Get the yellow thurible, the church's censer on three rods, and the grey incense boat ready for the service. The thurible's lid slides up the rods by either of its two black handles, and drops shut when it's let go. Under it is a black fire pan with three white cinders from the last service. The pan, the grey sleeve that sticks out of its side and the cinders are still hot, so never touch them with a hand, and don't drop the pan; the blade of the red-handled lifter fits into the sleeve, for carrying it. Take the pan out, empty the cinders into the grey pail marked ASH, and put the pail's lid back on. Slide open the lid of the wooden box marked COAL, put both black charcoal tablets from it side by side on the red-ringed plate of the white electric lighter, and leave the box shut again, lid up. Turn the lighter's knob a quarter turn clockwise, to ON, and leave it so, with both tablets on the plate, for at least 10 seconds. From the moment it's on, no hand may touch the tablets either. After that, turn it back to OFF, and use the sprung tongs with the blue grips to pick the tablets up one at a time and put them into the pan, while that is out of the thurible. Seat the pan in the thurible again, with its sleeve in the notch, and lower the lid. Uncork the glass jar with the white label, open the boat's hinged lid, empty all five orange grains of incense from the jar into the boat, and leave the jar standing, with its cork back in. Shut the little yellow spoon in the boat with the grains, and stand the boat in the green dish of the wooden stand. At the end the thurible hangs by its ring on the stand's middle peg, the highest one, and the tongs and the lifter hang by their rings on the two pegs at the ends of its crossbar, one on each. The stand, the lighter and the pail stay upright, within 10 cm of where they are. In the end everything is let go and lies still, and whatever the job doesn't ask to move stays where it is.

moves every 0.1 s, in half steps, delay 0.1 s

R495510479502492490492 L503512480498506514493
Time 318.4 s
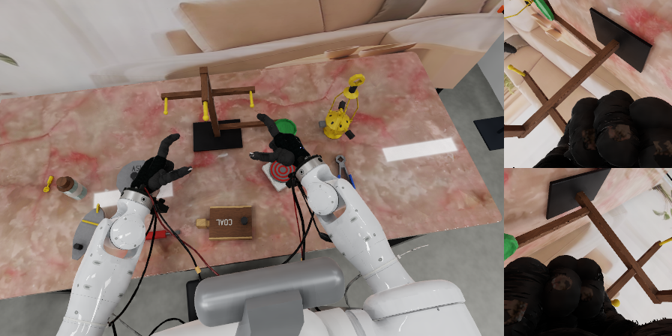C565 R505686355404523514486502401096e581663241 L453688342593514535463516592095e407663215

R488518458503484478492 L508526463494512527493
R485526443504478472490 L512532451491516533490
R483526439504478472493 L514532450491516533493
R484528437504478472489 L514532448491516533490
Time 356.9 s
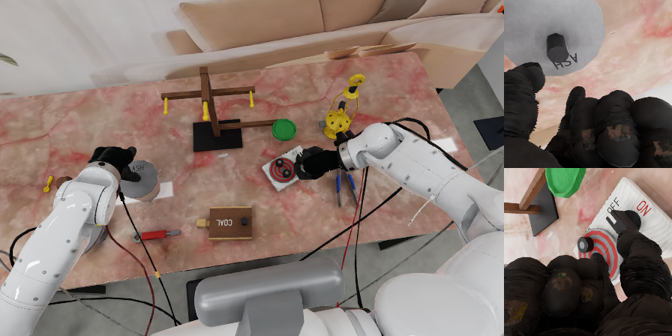C565 R540708352488587547592492539029e606624278 L413689338524597510459501591040e384646228

R513502510507490497500
R513502510507490497500
R509502507505494497500
hold
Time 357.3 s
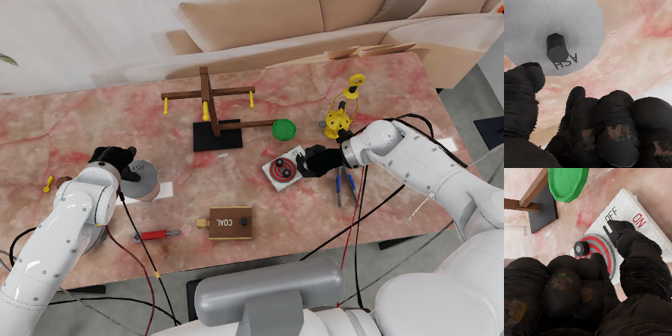C565 R542708354487586550589488543029e605624279 L413689338524597510459501591040e384646228

hold
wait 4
R490508511
R482516524
R483522520
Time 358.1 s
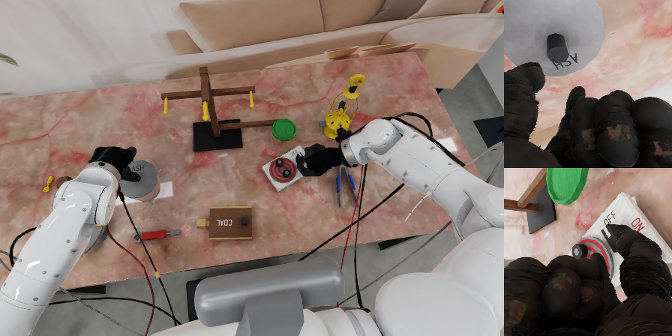C565 R540710357487586550589488544029e602626281 L414689338524597510459501591040e384646228

R490526513
R497530504
R498530500
R500520498498500500471
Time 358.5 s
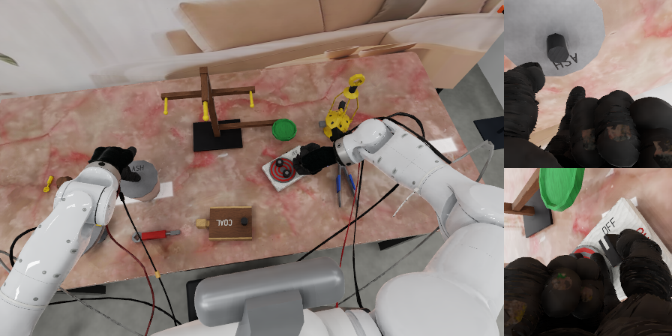C565 R540714358487585550589488544029e600628283 L414689338524597510459501591040e384646228

R500512498498500500471
R500504498500500500492
R500504498500502498492
R500504498500502498492
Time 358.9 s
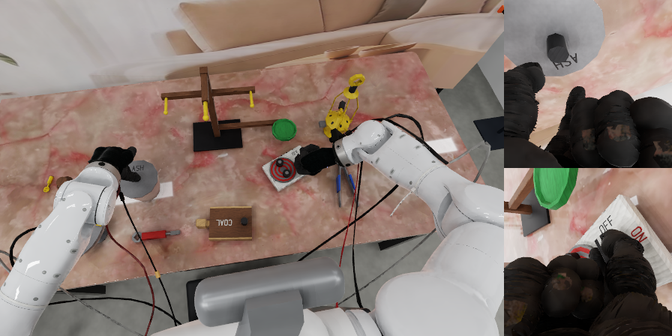C565 R539715358487585550589488544010e599629283 L414689338524597510459501591040e384646228

R500504498492514497492
R500504498485526494492
R501504496483532493492
R501504496483532493493
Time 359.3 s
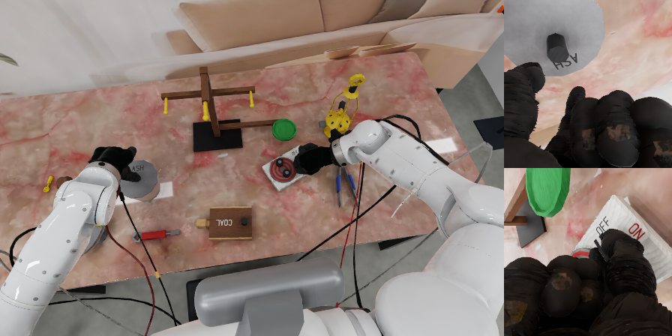C565 R539715358497590544595488530010e600628282 L414689338524597510459501591040e384646228

R501504494481532493493
R501504494481532493493
R501504496481532495493
R501504496480532497493
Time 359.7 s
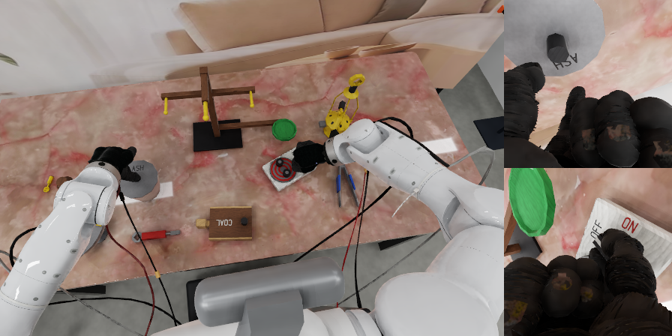C565 R539715358511595528599487506010e601629281 L414689338524597510459501591040e384646228

R501504494482530499493
R501504494482530499493
R501504496480532499493
R501504496480532501493
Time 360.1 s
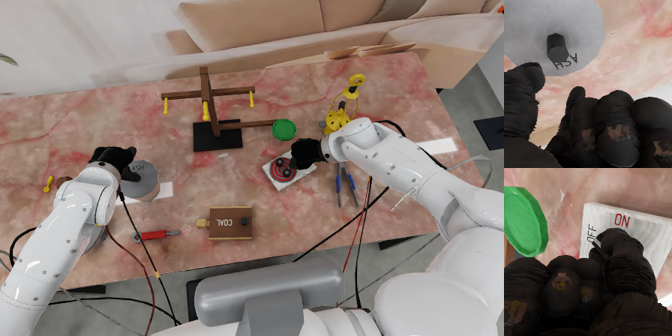C565 R539715358515598511598487484009e600630281 L414689338524597510459501591040e384646228

R501504496481532503493
R501504496481532503493
R501504496481532505493
R501504496481532505493
